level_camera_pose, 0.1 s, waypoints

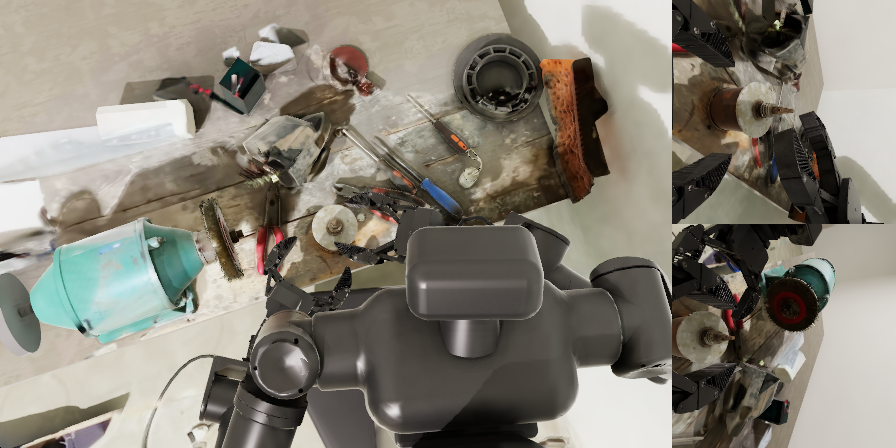R 14 1269 224, -91 36 22, 24 1 97, 71. L -24 1348 190, 46 36 81, 87 0 -49, 105. Camera 1410, 0 98 17, 100 0 0
R503817306409536522524501597071 L494837297546536581587500451105

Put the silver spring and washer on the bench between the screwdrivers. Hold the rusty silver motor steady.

R501820307409536522524501597048 L496840302545537581587500451105
